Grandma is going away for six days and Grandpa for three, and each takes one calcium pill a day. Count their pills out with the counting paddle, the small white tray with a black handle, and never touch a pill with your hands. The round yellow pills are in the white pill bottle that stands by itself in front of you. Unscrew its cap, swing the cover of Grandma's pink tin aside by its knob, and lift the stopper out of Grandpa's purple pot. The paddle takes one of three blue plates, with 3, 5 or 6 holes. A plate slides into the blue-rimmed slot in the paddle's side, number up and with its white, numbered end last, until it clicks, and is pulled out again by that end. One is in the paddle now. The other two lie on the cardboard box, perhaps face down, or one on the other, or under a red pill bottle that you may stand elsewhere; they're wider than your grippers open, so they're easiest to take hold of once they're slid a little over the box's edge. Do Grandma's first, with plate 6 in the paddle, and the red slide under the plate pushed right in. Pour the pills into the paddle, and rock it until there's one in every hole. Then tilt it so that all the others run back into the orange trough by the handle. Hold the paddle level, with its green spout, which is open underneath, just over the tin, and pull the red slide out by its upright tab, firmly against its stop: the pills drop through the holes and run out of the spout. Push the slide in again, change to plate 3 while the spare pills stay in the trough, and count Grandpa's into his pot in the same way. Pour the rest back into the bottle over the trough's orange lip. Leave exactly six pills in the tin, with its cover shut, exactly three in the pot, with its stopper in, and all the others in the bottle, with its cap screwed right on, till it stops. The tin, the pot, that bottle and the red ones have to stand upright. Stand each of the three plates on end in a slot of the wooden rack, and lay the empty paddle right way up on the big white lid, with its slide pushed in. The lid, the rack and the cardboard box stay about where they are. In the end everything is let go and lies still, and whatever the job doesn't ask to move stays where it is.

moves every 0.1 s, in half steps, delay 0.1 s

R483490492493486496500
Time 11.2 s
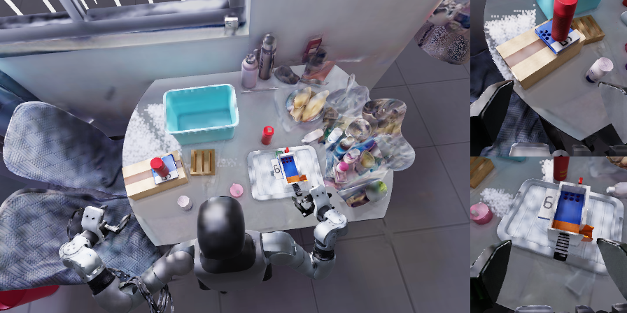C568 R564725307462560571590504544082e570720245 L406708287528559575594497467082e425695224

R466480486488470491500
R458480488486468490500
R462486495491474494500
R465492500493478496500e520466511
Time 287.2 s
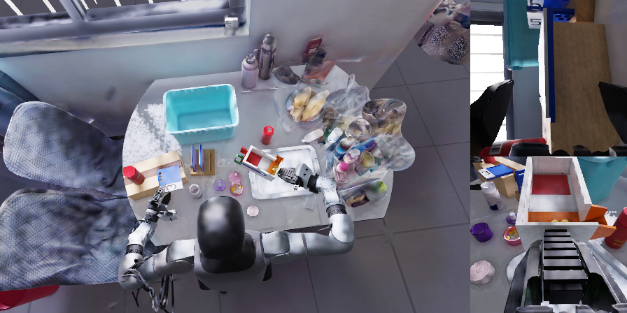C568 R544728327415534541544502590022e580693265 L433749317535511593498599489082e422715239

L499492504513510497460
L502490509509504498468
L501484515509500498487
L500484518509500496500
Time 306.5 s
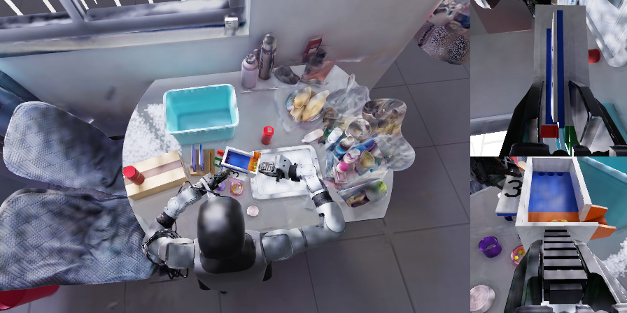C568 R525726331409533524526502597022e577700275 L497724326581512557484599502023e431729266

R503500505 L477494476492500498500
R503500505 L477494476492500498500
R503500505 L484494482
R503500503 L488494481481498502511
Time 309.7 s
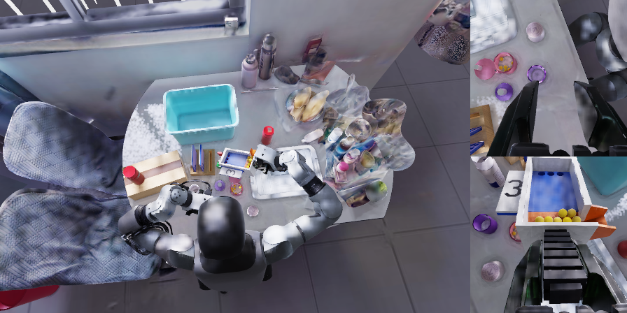C568 R521723334438576521535503594022e572689287 L481721290559580490477505403033e421700275

R508506508499504498490 L498500500490496500500e496484491
R510506509497504503490 Le495482488
R510508509496504507490
R508506508500504508490
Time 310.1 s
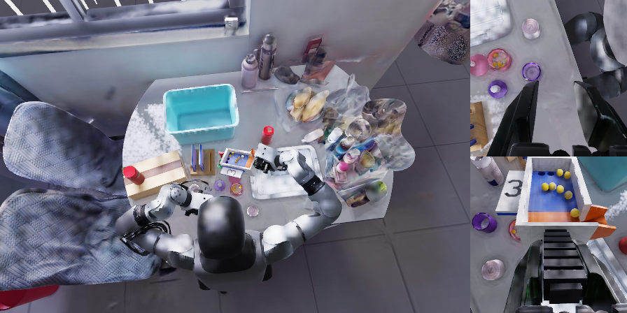C568 R522724334438576520536505593022e572690287 L480721290558581487478500402033e421698274

R509504506502502509490 L501498504
R507502506502502511490 L501498504
R508500508502502511490
R506500508502502509490
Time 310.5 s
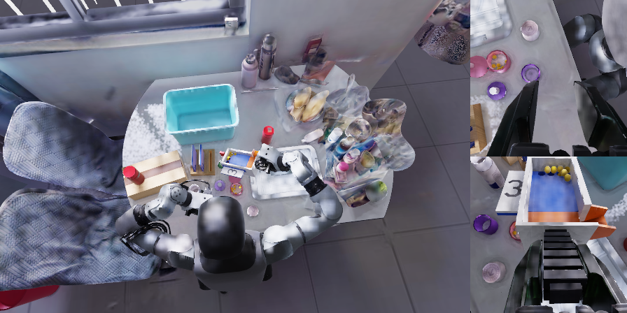C568 R524726334434573520537509592022e573691286 L481721290558580487478499402033e420698274

R507500506502502509490
R507500506502502511490 Le498490493
R507500506502502511490 Le496488491
R507500506502502511490
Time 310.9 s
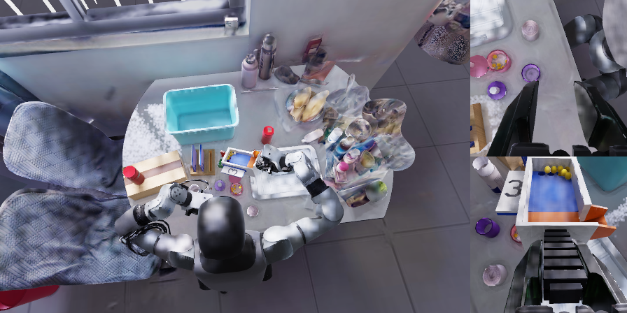C568 R525727334430569520538512592022e573692284 L481721290558580487479499402033e420697274

R507500504502502511490
R507500504500502510490
R505498505501502506490
R501496504
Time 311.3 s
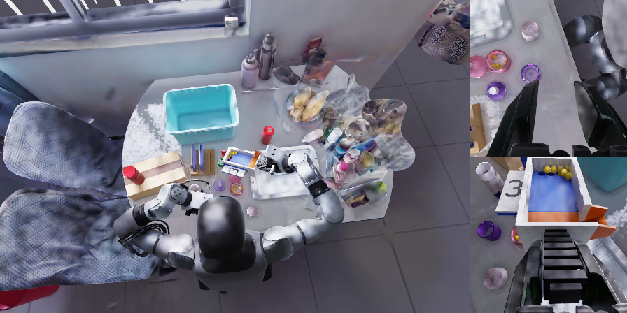C568 R526727335427565520539515591022e574693283 L481721290559580486479499402033e420696273

hold
hold
hold
hold
R504504499507500504490
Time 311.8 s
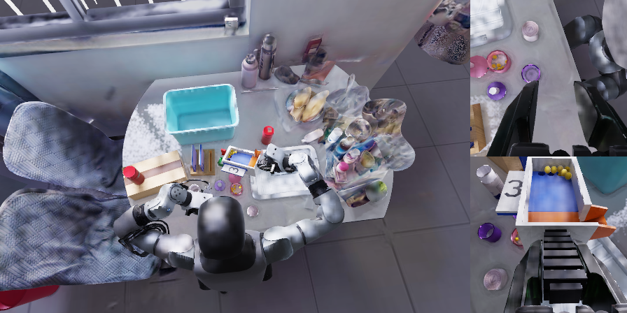C568 R526727335426564520539515591022e574693283 L481721290559580486479499402033e420696273

R507508498510500509490
R505506495519498507490
R495494495526494502490
R493490494530492497490
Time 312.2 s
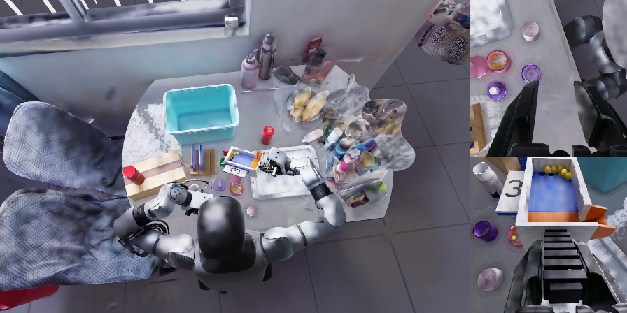C568 R528730334425562525539511591022e576693279 L481721290559580486479499402033e420696273

R491492494530492497490
R492494492530494497490
R496496493530494495490
R496496499518496502490
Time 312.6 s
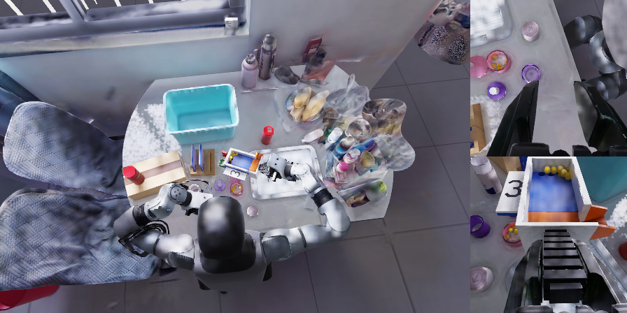C568 R527730332425559531537497593022e577692275 L481721290559580486479499402033e420696273

R497494505503498511490 Le498490493
R504500509492500515490 Le498490491
R510506509486502515490
R508516502495502519490
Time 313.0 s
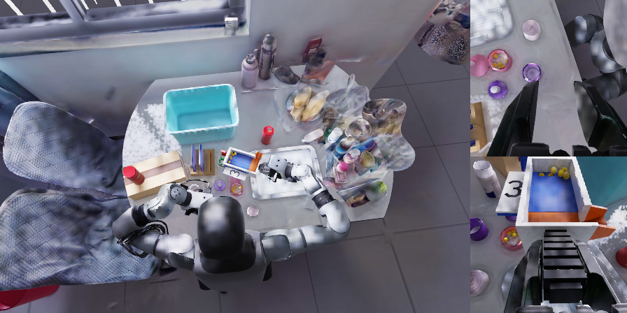C568 R527729333422554531535497594022e578693274 L481721290559580487479499402033e420695272

R507524498505502522490
R506524493517502525490
R503518497525500525490
R503518497525500523490
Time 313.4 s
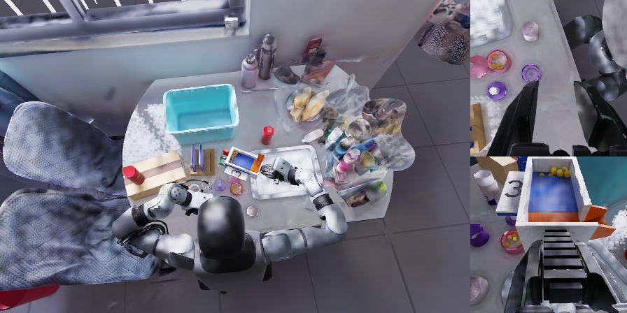C568 R529734332416542534538501592022e578699273 L481721290559580486479499402033e420695272

R503516497525500523490
R503512495517498514490
R502514492515498514490
R502514492515498514490
